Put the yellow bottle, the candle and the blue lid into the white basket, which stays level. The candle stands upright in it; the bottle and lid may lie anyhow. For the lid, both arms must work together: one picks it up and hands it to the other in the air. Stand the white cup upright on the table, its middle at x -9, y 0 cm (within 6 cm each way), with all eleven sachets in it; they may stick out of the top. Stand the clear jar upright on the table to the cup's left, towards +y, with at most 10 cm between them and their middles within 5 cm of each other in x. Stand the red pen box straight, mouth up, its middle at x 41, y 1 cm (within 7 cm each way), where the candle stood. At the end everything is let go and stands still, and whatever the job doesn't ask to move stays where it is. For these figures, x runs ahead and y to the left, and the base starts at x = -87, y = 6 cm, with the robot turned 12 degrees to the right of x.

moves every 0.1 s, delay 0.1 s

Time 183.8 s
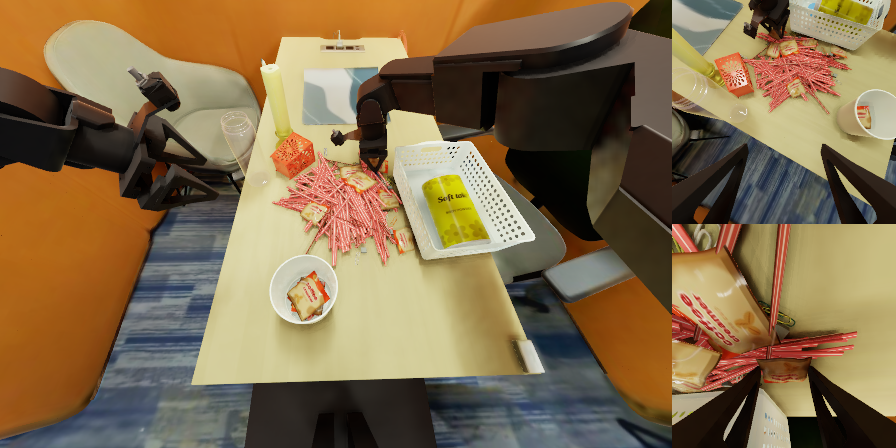C560 R526613364523597495510503600053e554527315 L447570310554579530549499413082e365521243

R497484504502500500500
R497480505
R491477506
R485475508
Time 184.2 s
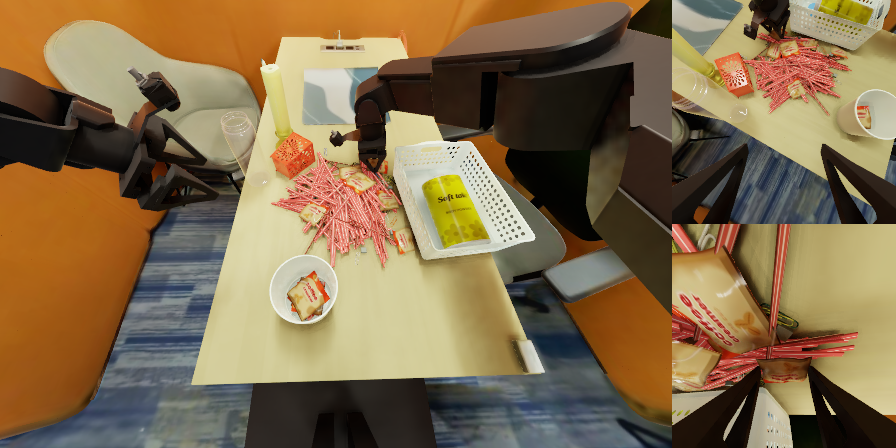C560 R525612363524597494510504599053e554526315 L447570310554579530549499413082e365521243

R486475510503500501500
R484475511504500502500
R487477511503500502500
R490478511503500501500
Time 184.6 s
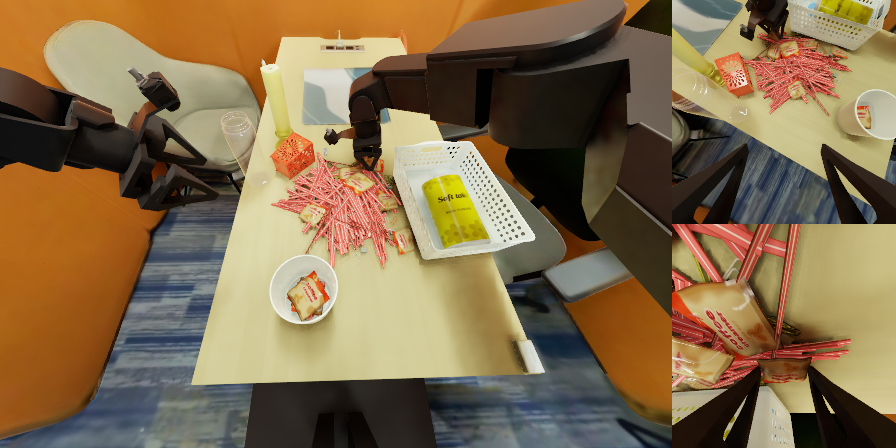C560 R522610363524597493510504599053e552526315 L447570310554579530549499413082e365521243

R489479512503500501500
R490480510503500501500
R493481510503500501500
R496482509503500501500
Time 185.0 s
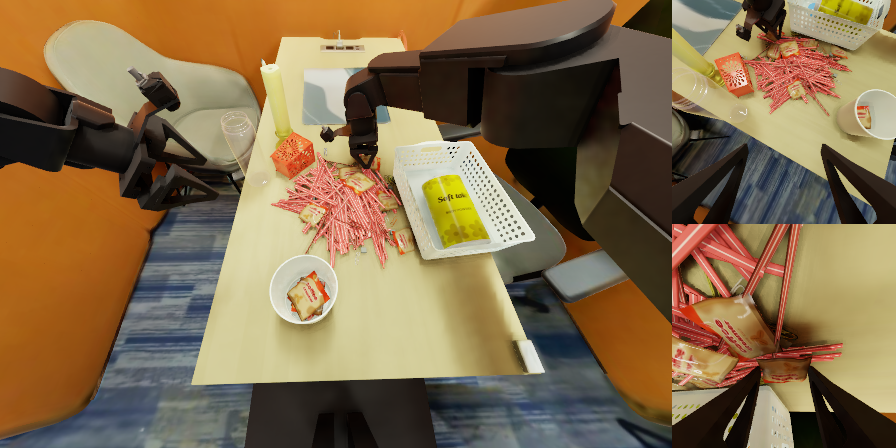C560 R520609363524597494510504599053e550525315 L447570310554579530549499413082e365521243

R496482509503500501500
R496482509503500501500
R496482509503500501500
R496485507
R497492504
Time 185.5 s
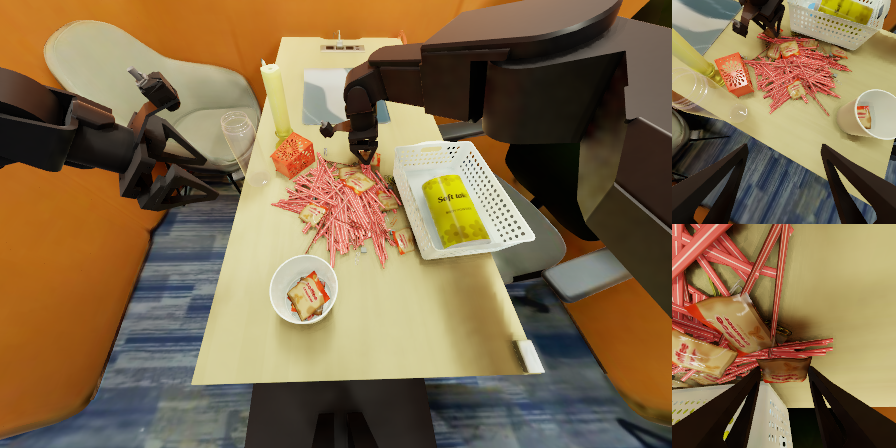C560 R519605366523597496510501599053e549524315 L447570310554579530549499413082e365521243

R498498500
hold
hold
hold
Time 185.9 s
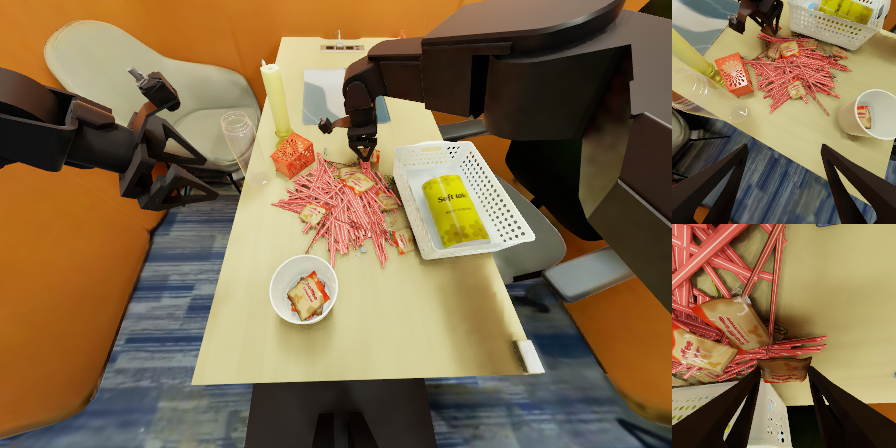C560 R519605366523597496510501599053e549523315 L447570310554579530549499413082e365521243

R499494497500499501500
R497489494
R493483485500496501500
R496481479500495502500
R494482471499492502500
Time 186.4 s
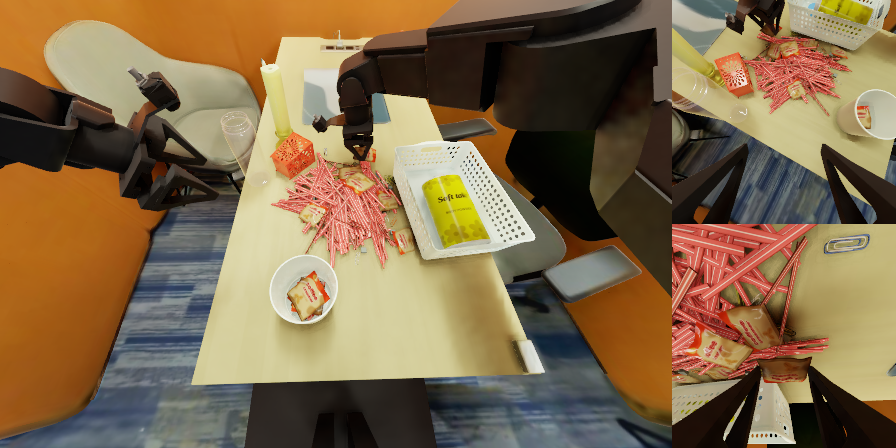C560 R515600361521598498507501600053e553518315 L447570310554579530549499413082e365521243

R491483467498491502500
R488485466498491502500
R489488466499492503500e511478496
R491491465499492503500e510479496
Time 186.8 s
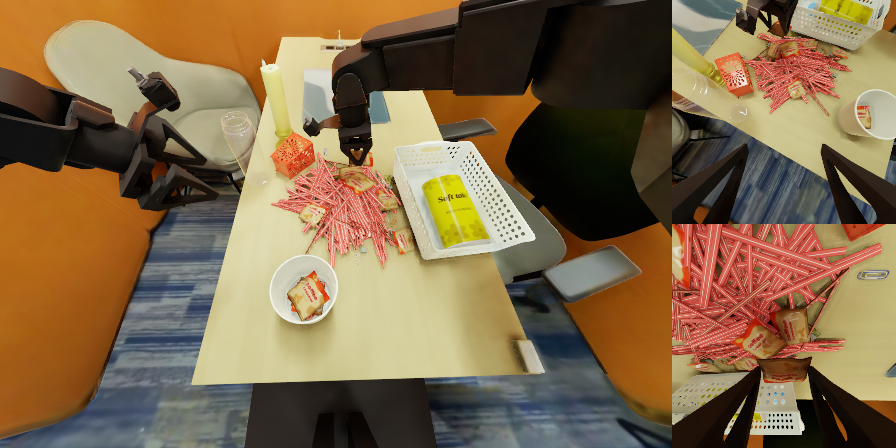C560 R510595350518598498498502600053e559512315 L447570310554579530549499413082e365521243

R495492464500491500500
R498497473499494500500
R498498472499493501500
R495494471500493502500
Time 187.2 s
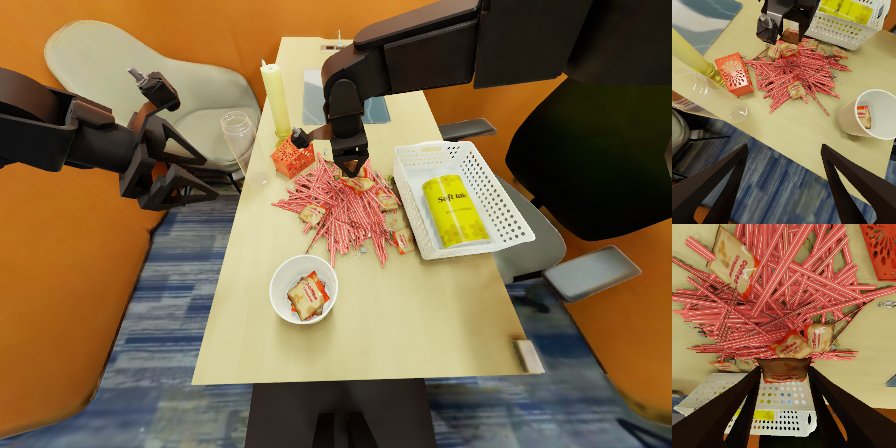C560 R506592337516599499488503599053e561506314 L447570310554579530549499413082e365521243

R493491465499491502500
R494493475499493501500
R494493475500494502500e500488498
R492493471500494502500e499487497
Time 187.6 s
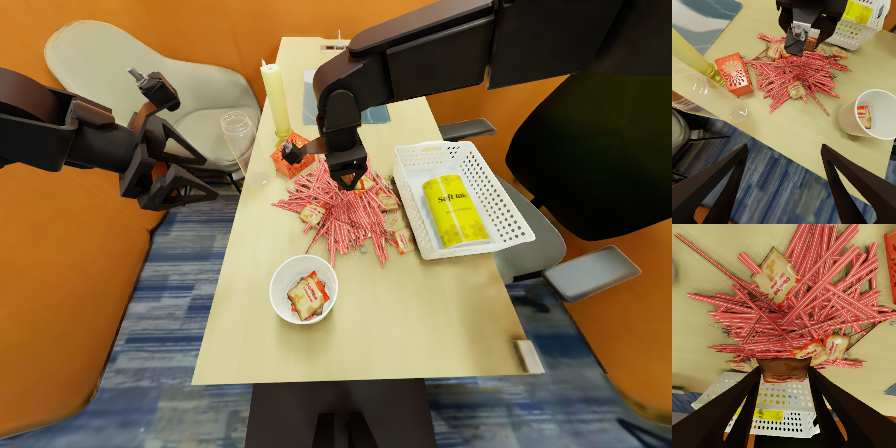C560 R502590327512599499480503598053e563504313 L447570310554579530549499413082e365521243

R491491463500491501500
R495497472499493501500
R493498471499492501500
R489496469500492502500
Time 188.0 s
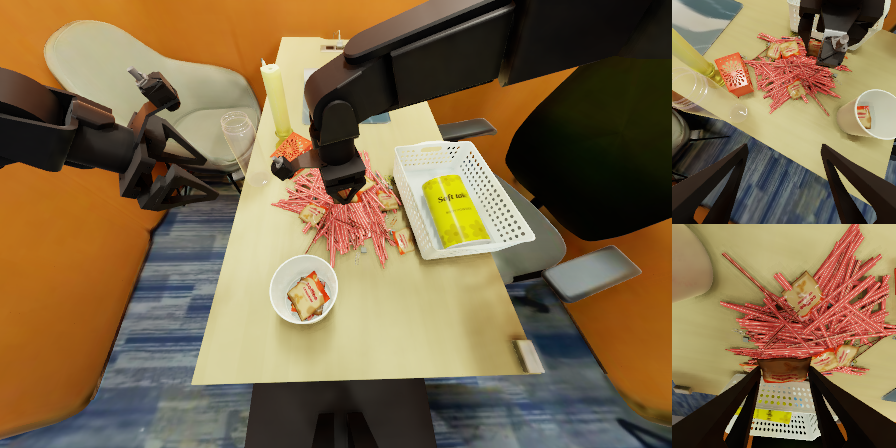C560 R501588317512599500473503596053e562501312 L447570310554579530549499413082e365521243

R485495462499490503500
R490496472499492502500
R491497473500493502500
R489498470501493502500e487493499
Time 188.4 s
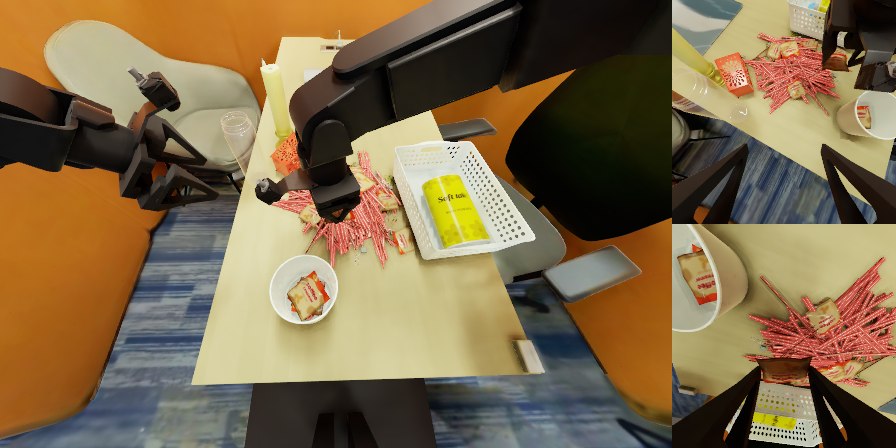C560 R496586306509600500465503594053e560500312 L447570310554579530549499413082e365521243

R486498461500490502500e482493500
R492498472500491501500
R494500473499492501500
R491501471500493502500
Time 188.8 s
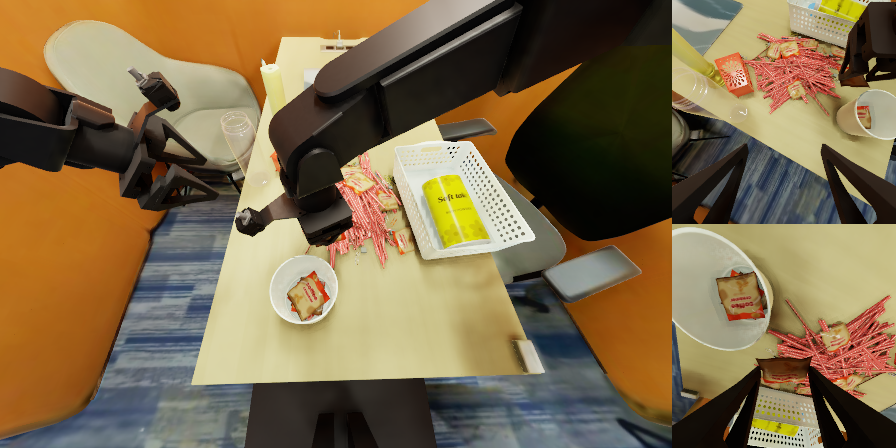C560 R492586294506600500456502590053e553499312 L447570310554579530549499413082e365521243

R487501463499491503500
R490502468498492502500
R493502475499494502500
R494503478499495502500
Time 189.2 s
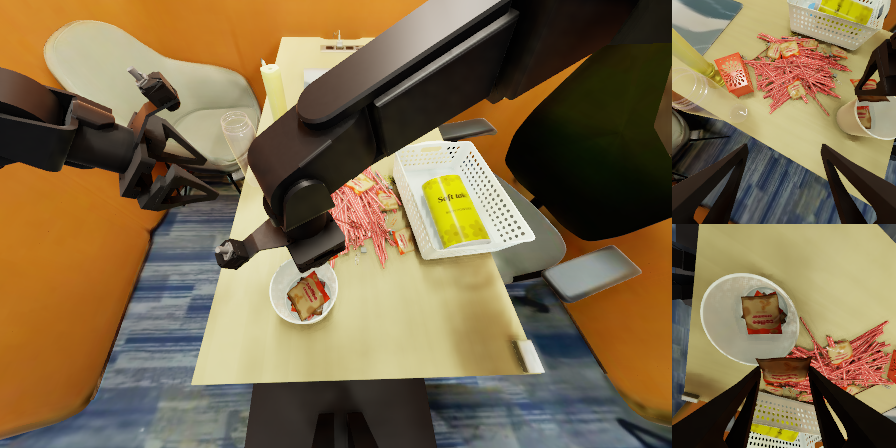C560 R488585285504600502449500586053e549499312 L447570310554579530549499413082e365521243

R494503476498494501500
R495504478498495501500
R496504483498496501500
R497504485498497501500
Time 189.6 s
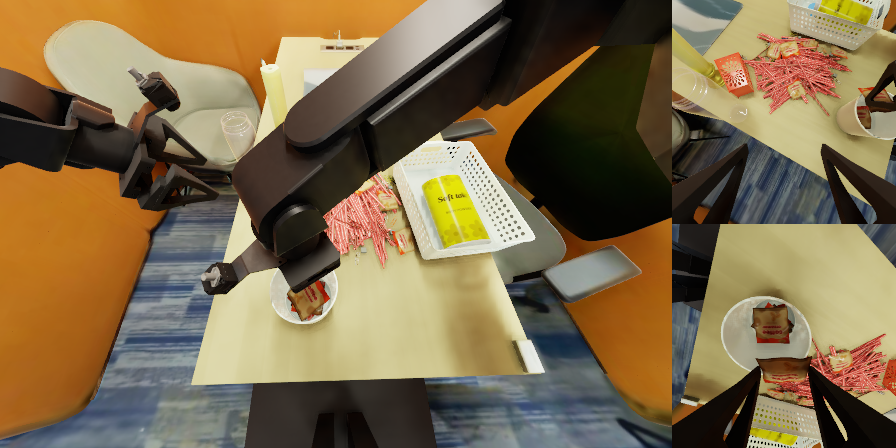C560 R486585278502600502444500583053e545499312 L447570310554579530549499413082e365521243

R497504487498497501500
R498503487498497501500
R498503487498498501500
R497503487498497501500
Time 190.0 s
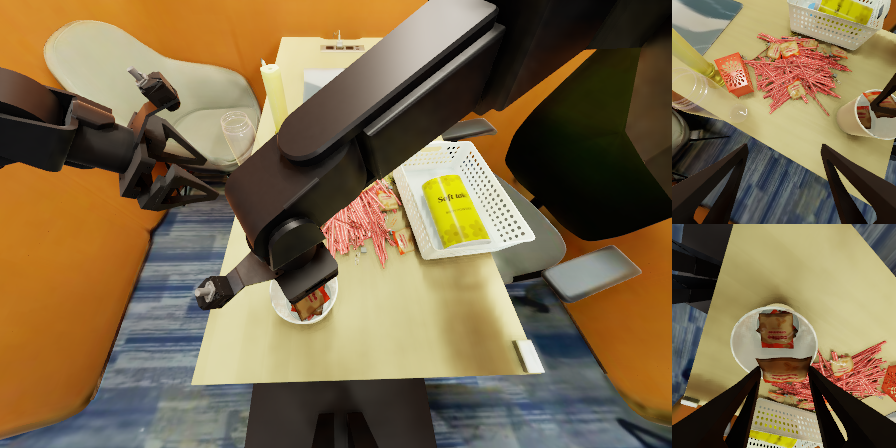C560 R485585276501600502443499582053e543500312 L447570310554579530549499413082e365521243

R498504488498497501500
R499503492
R500503494
R500503495
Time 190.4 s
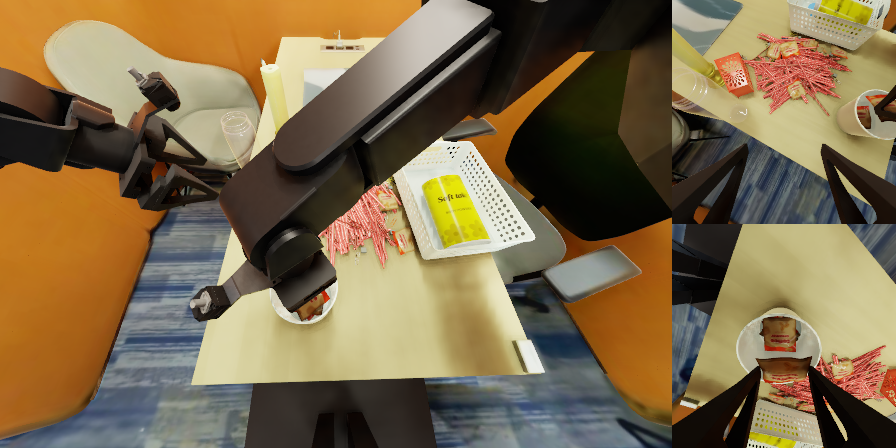C560 R484585274501600502441499581053e541500312 L447570310554579530549499413082e365521243

R500503495
R500503495
R500502496
hold
hold
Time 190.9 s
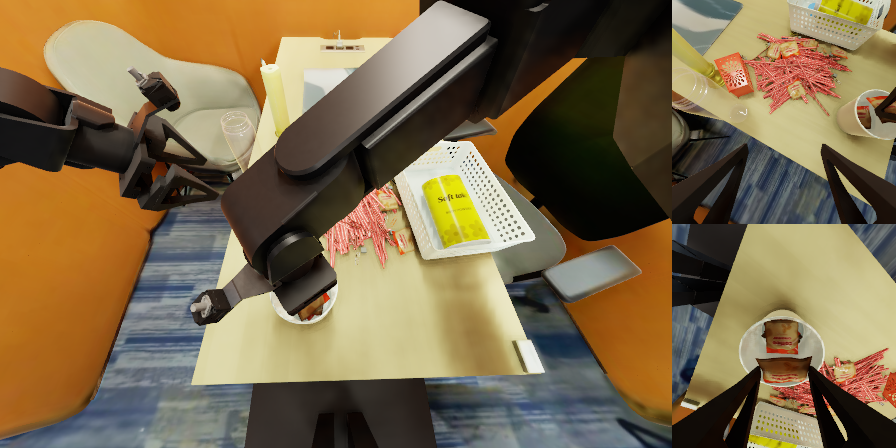C560 R485586273501600500441500581053e541502312 L447570310554579530549499413082e365521243

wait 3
R500506500
R500513501
R502517500
R503519501
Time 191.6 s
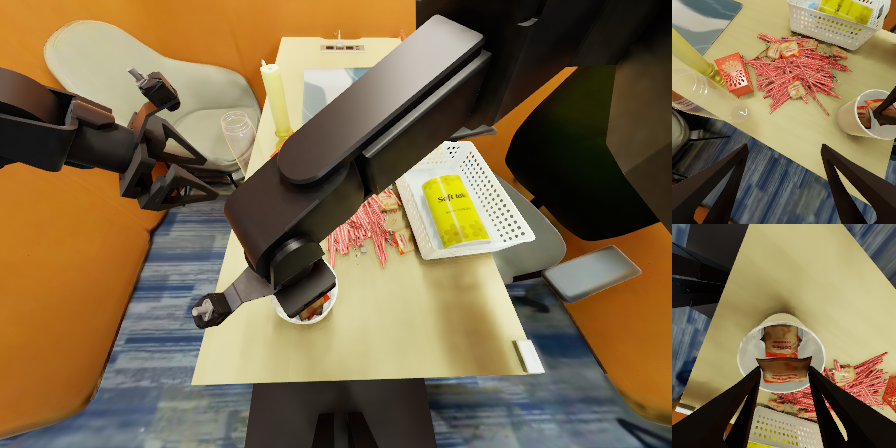C560 R484588272499600500440499580053e541504313 L447570310554579530549499413082e365521243

R501517503
R501516504e501520503
R501511504e504518503
R501510502
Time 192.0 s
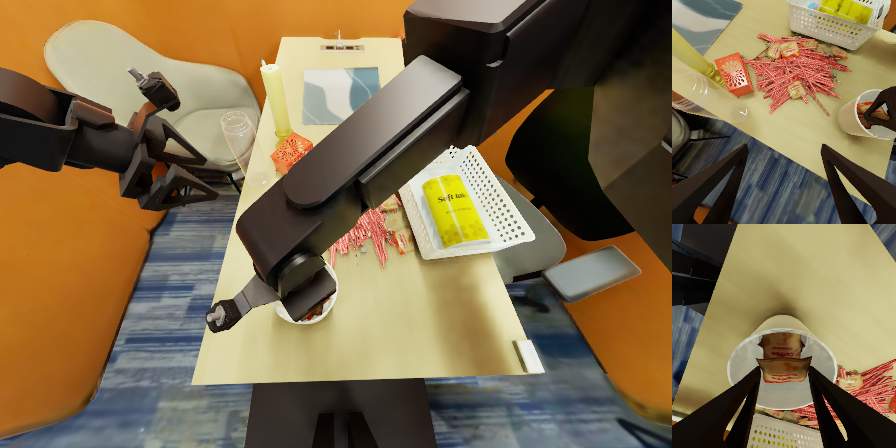C560 R484595271500600499439501579053e540510314 L447570310554579530549499413082e365521243

R501508506
R501508506
R503509505
R502510505e504513502
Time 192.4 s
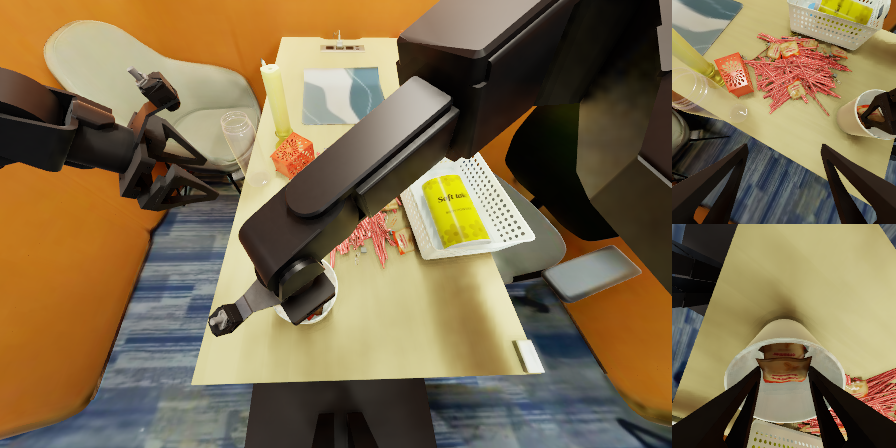C560 R484597271499600500439500579053e540514314 L447570310554579530549499413082e365521243

R502509505e505513502
R502508503
R503506507
R503504508501503499514
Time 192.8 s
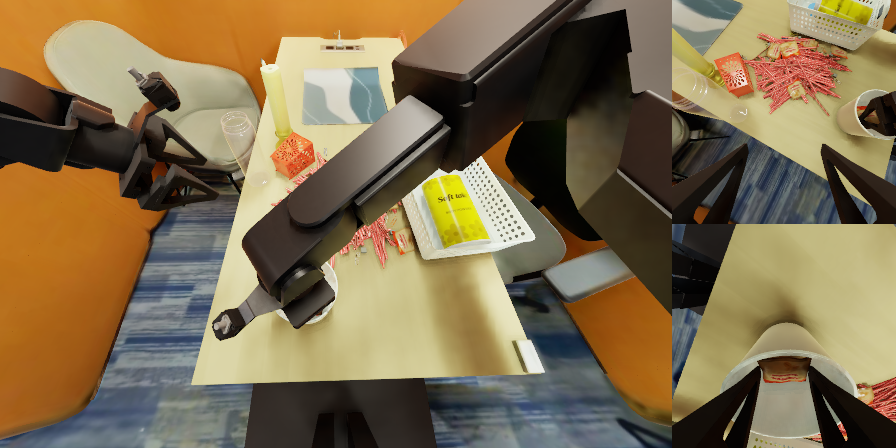C560 R484599270499600499439500579053e540517314 L447570310554579530549499413082e365521243

R503503507
R503503506
R503503506500502499492
R503503506500502499492
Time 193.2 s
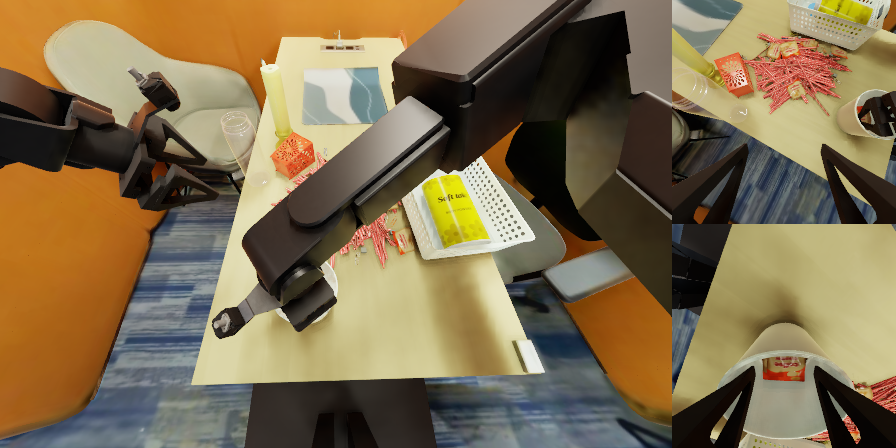C560 R483599271499600500439500579064e540517314 L447570310554579530549499413082e365521243

R504503507501502498495
R504502505
R502501502
hold
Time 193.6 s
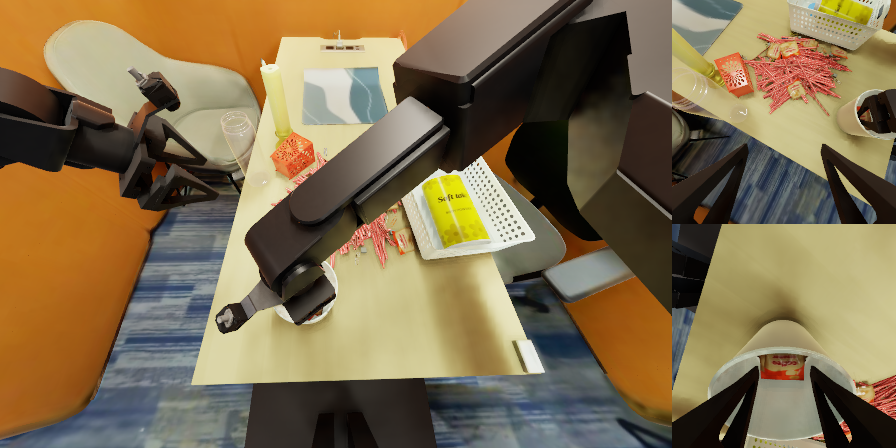C560 R484600272500600500440500580057e541517314 L447570310554579530549499413082e365521243

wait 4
R500496504
R500492507
R499486506
R497480506
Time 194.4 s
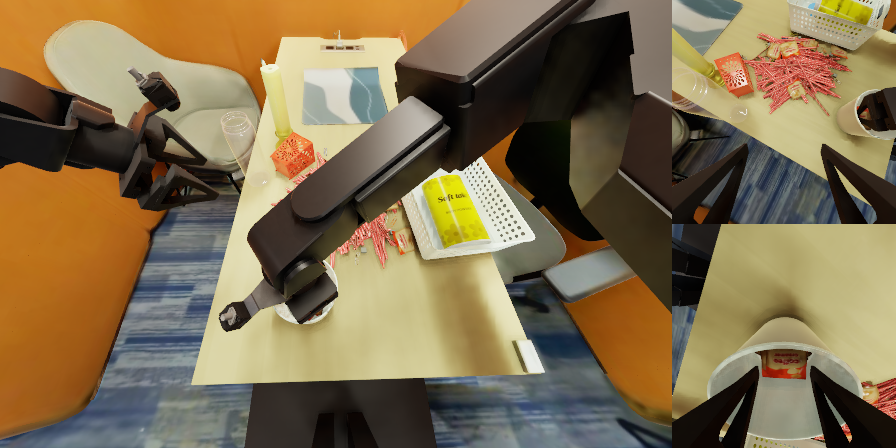C560 R485600273502600498441503581057e542516314 L447570310554579530549499413082e365521243

R496464504
R497452502
R500464509502498502512
R503484515503497502512
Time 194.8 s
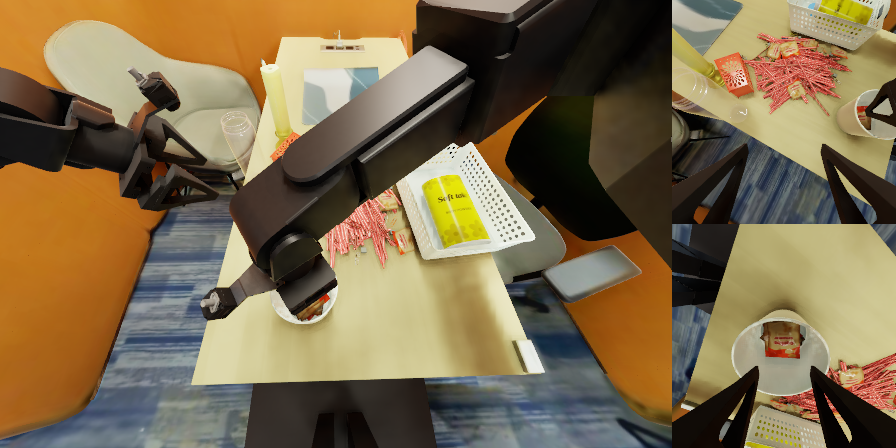C560 R485588274502600499441502581060e544509314 L447570310554579530549499413082e365521243

R510497525502498500508e513481497
R512499534503497499500e514478496
R509496531505500498500
R507497529504501499500
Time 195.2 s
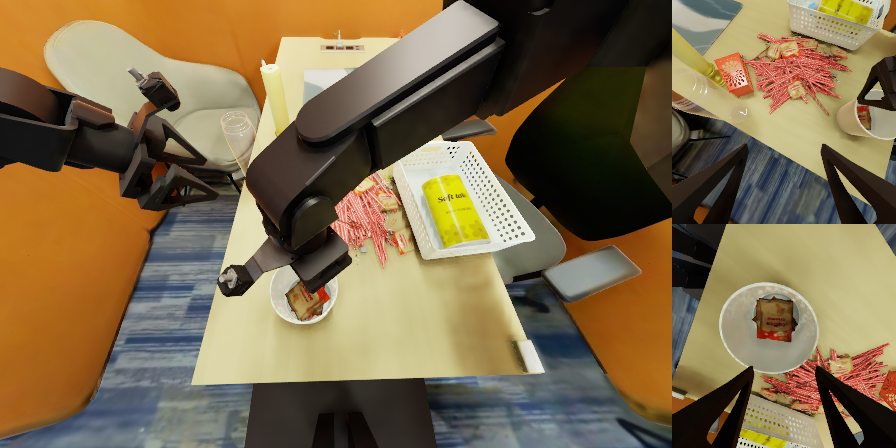C560 R489587284503600501438501579069e550503313 L447570310554579530549499413082e365521243

R511499530503497498500
R514499541504498498500
R508497531504501499500
R507497529504501499500
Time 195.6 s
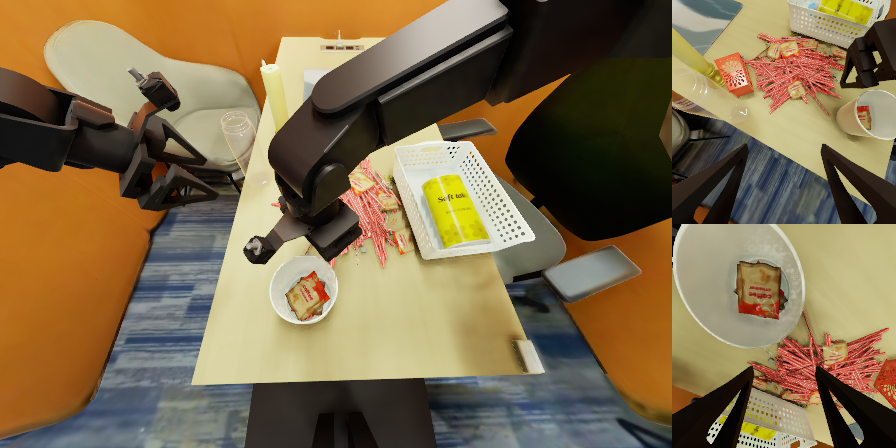C560 R493588294506600503436502577069e555501313 L447570310554579530549499413082e365521243

R510498531504497498500
R513499541505499498500
R508497530504501499500
R508497528503500499500
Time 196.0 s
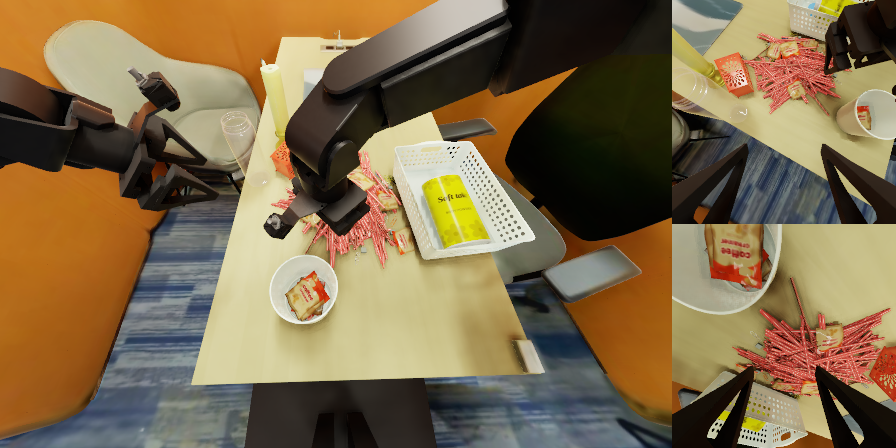C560 R497589305508600506434501575069e558500313 L447570310554579530549499413082e365521243

R510498531503497499500e510504500
R514499542504499498500e513506500
R507499528
R504503523501500500500
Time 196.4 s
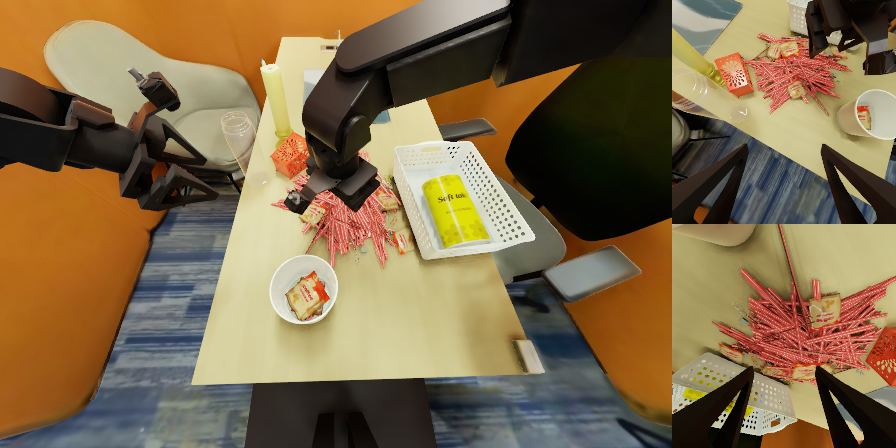C560 R503589317511599510431501573069e561501313 L447570310554579530549499413082e365521243

R506504525501497500500
R510504535502498500500
R506501523
R506504523502501500500
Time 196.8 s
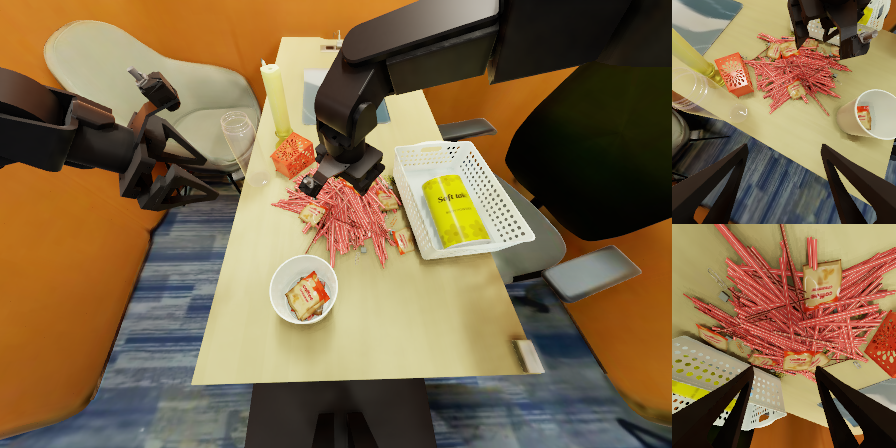C560 R506590326513598512427501569069e562503313 L447570310554579530549499413082e365521243

R506507523501498499500
R507509526501499499500
R502506518
R499504513501499501500e501513502
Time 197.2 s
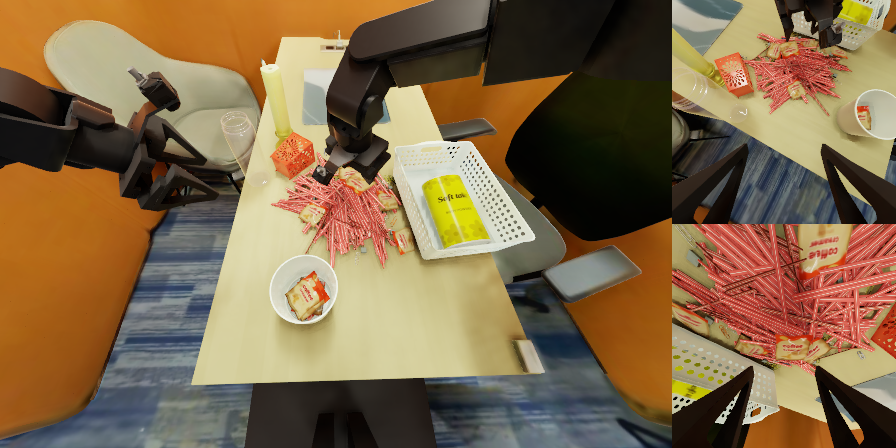C560 R511593336515598514427501568069e563506313 L447570310554579530549499413082e365521243

R499505512
R499507509500499501500
R501505509
R499503507
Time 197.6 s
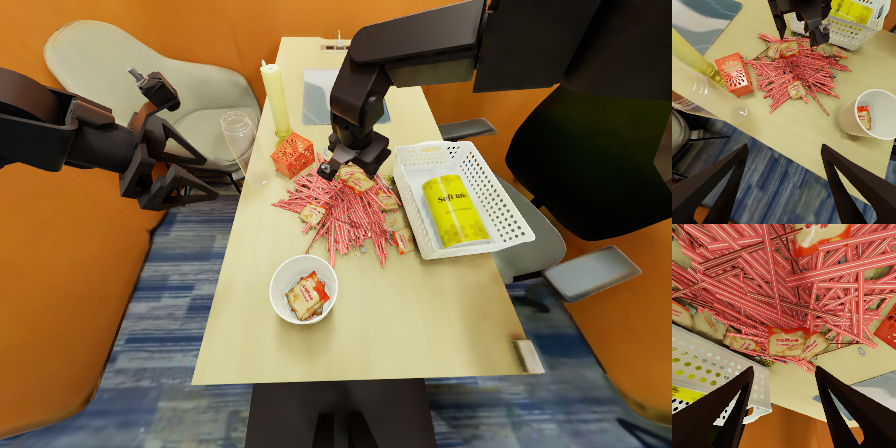C560 R512594341515597516425501566069e564510314 L447570310554579530549499413082e365521243

R498502504
R498504502
R498504503500499500500
R498505504
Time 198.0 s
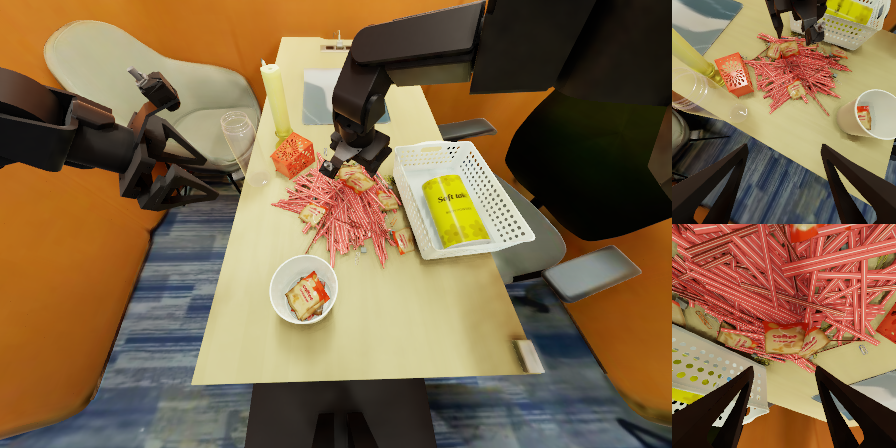C560 R513596343516597517425501566069e564511314 L447570310554579530549499413082e365521243

R497506504
R495504501
R495502499
R494500498
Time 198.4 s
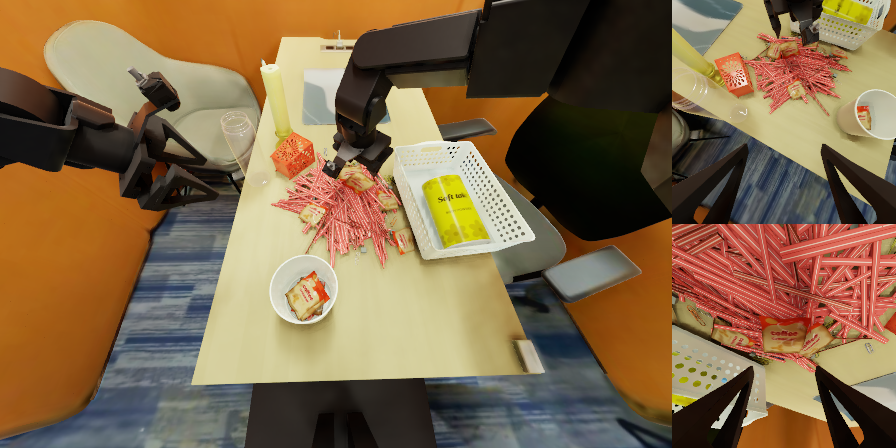C560 R514597345516597517425501566069e564513314 L447570310554579530549499413082e365521243

R494500498
R494500498
R494500498
R496500498
R496500498
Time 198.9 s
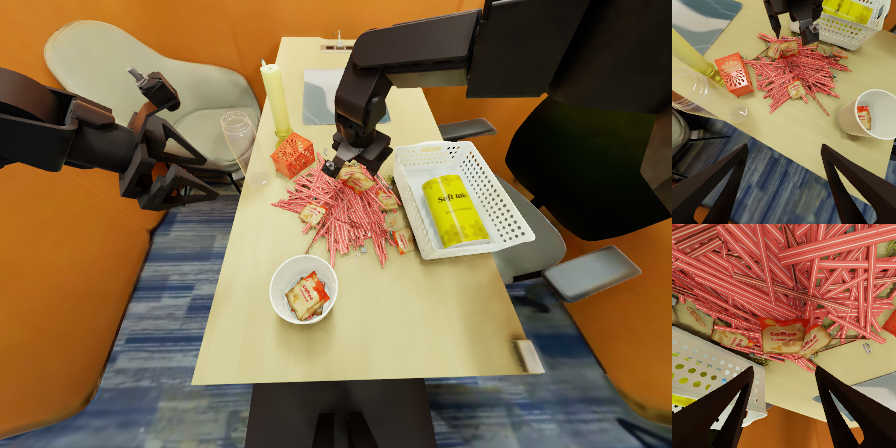C560 R514597345516597517425501566069e564513314 L447570310554579530549499413082e365521243

R497500499
R497500499
hold
hold
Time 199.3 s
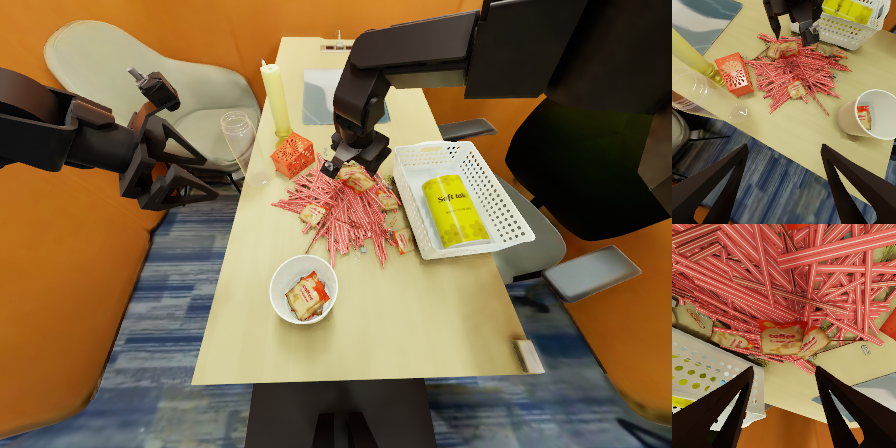C560 R513597344515597517425501566069e564513314 L447570310554579530549499413082e365521243

hold
R499504498500502500500
R499508495500505500500
R499511492500506499500
R502512492500506498500
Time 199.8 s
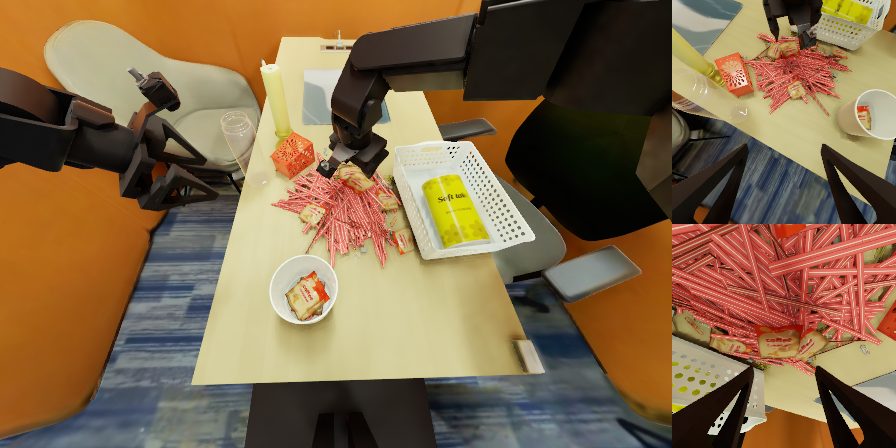C560 R512599344515597517430499571069e563514314 L447570310554579530549499413082e365521243

R502511493499503499500
R502510496
R503510499
R503509499
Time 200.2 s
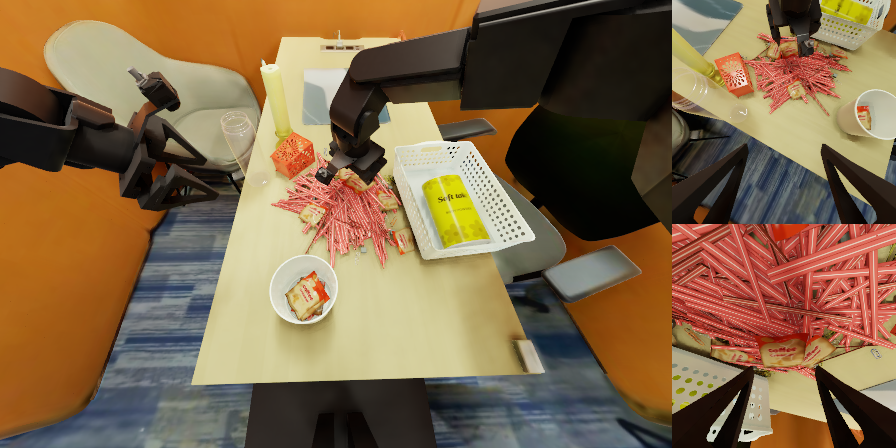C560 R512602343516597516431500573069e563515315 L447570310554579530549499413082e365521243

R502509500
R503508501
R503508501
R502507501
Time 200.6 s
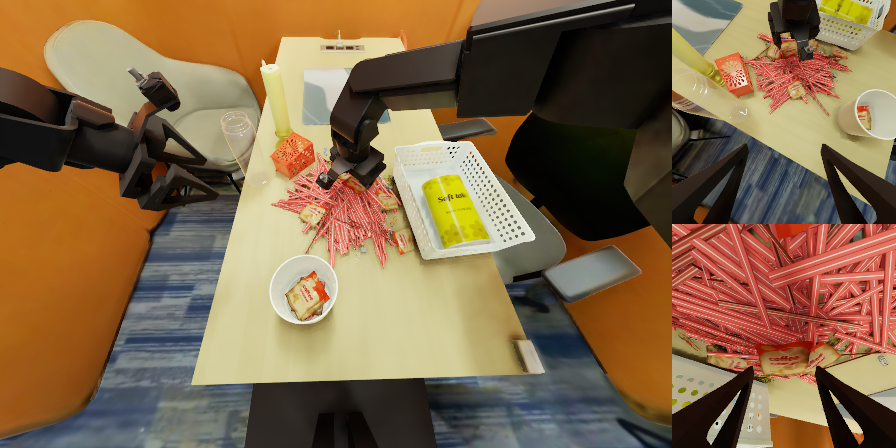C560 R512605342516597516431500572069e563518315 L447570310554579530549499413082e365521243

R502506502
R502506502
R502506501
R502506501
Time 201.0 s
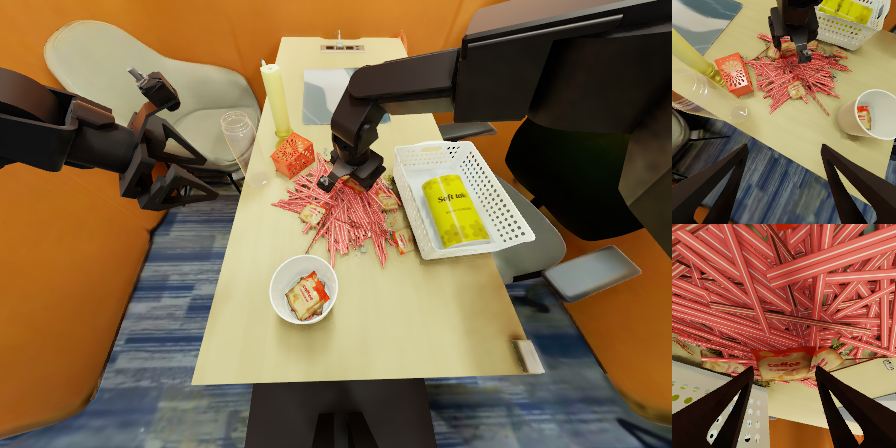C560 R513607342517597516431500572069e562519315 L447570310554579530549499413082e365521243

R502504501
R502505501
R502505500
R503504500
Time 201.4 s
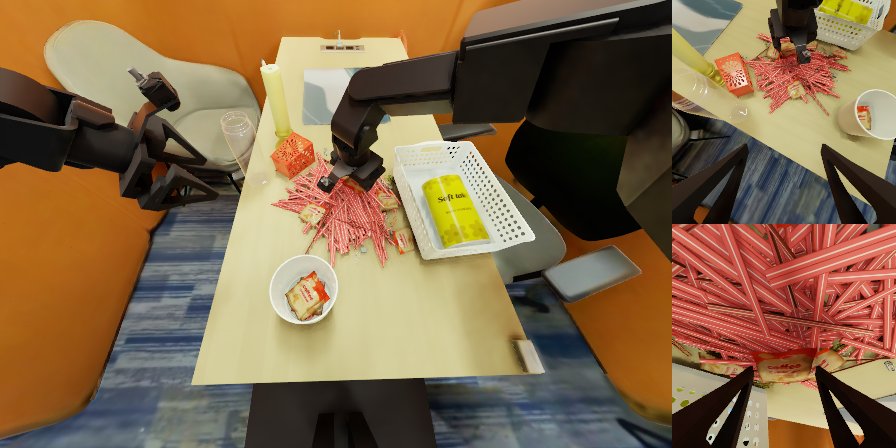C560 R513608343516597516431500572069e562520315 L447570310554579530549499413082e365521243

R503504499
R503504500
R502504499
R502503500
R502503499
R502503499
R502503499
R502503499
R502503499
R502502499
R502502499
R502502499
R502502499
R502502499
R502503499
R502504499
R502504499
R502504499
R502503499
R502503499
R502503499499500499495
R502503499499500499495
R502503500500500500495
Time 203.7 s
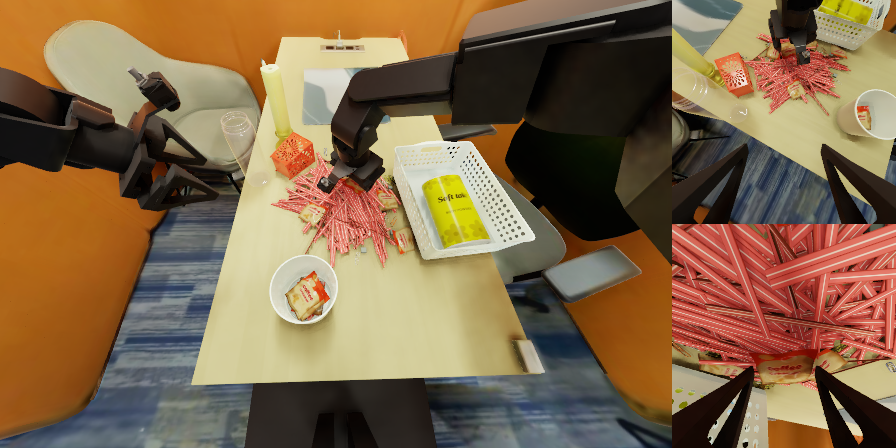C560 R513608343517597516431500572067e562520315 L447570310554579530549499413082e365521243

R501503499500500500495
R501503498499500500495
R501503498499500500495
R501503498499501500495
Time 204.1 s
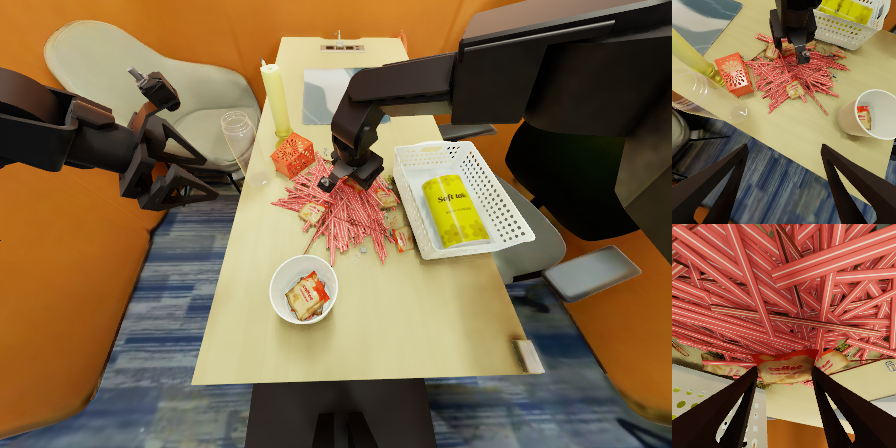C560 R513608343517597516431500572060e562520315 L447570310554579530549499413082e365521243

R501503498499501500495
R501504498499500500495
R501504498500500500495
R501503498500500500495
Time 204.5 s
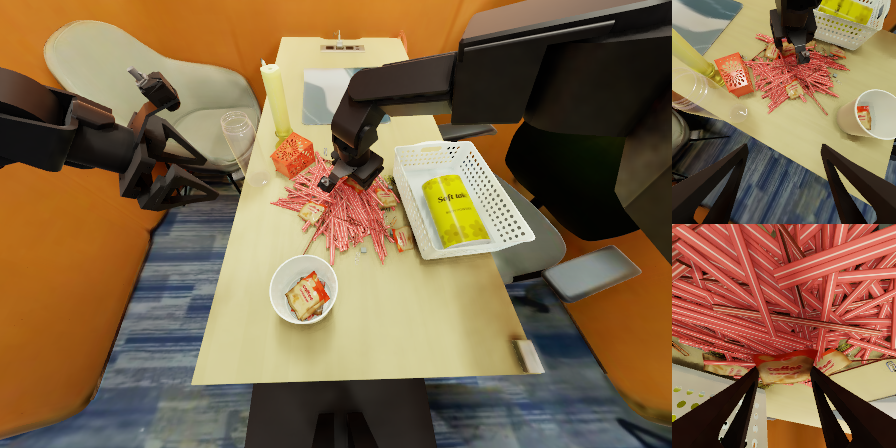C560 R513608343517597516431500572058e562520315 L447570310554579530549499413082e365521243

R501503497499500500508
R501503497
R501503497
R501504497
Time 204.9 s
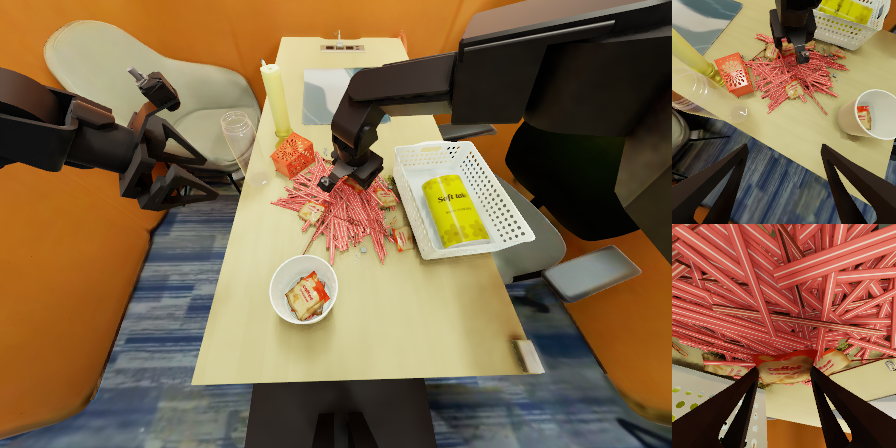C560 R513608344517597516431500572058e562520315 L447570310554579530549499413082e365521243

R501503497
R501503497
R501504497
R501503497
R501503497
R501503497
R501503497
R501503497
R501503497
R501500500
R501496503500500500500
R500492503
R500489503
R499484504502500500500
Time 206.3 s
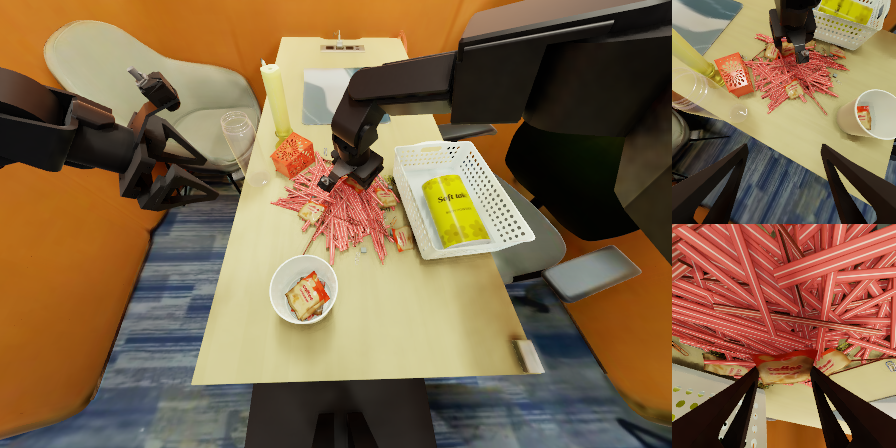C560 R513608344516597515431500572058e562520315 L447570310554579530549499413082e365521243

R499480505
R499482504
R500484505
R500486505
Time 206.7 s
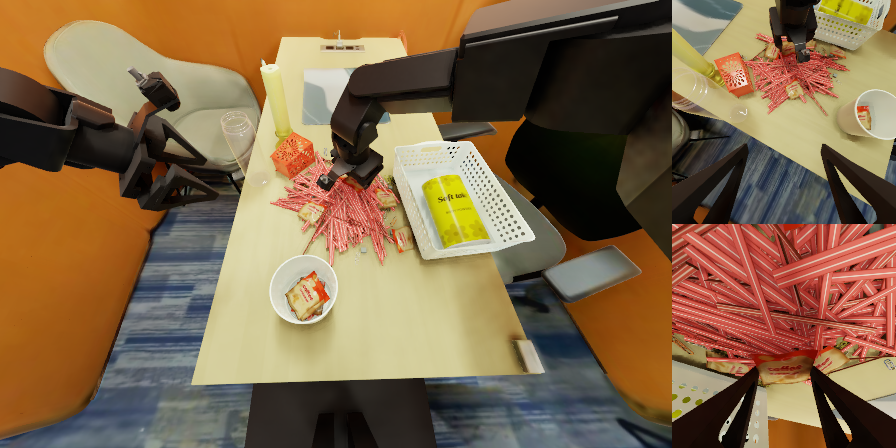C560 R513607343517597515431501573058e562519315 L447570310554579530549499413082e365521243

R500487505
R501487505
R501487505
R500489504
R500495502
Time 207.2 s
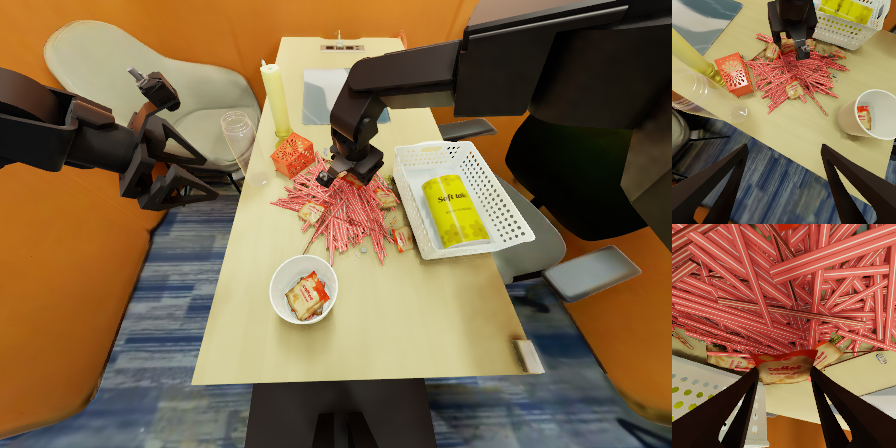C560 R512604344516597516431499572058e562518315 L447570310554579530549499413082e365521243

hold
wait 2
R499494497
R497488493
R492482485499500501500
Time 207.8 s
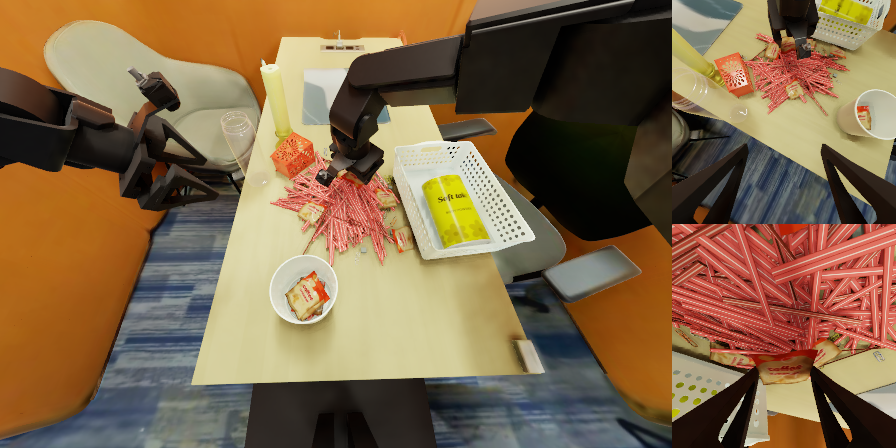C560 R511602343516597516431500572058e562515315 L447570310554579530549499413082e365521243

R491480478499501502500
R491482473499501502500
R492484469498500502500
R491486470498500502500
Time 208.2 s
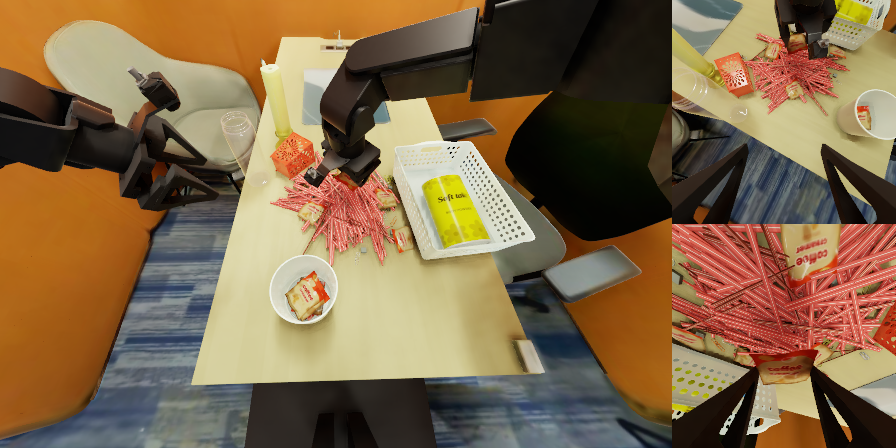C560 R507595333514598514433499574058e563509314 L447570310554579530549499413082e365521243

R490487468498500502500
R490489467498501502500
R489491465498500502500
R493494476
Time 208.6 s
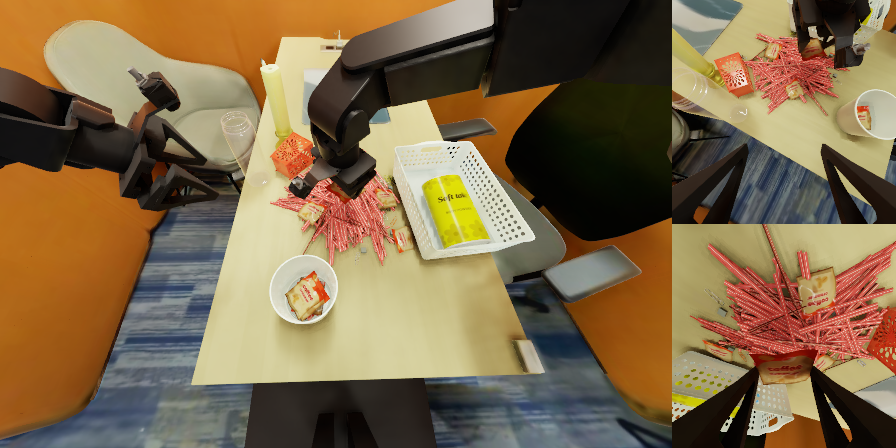C560 R502590320511599511435499576058e563506313 L447570310554579530549499413082e365521243

R491494474498500502500
R487492471498502503500
R486491464498500503500e490488499
R488493474498499502500e489486498
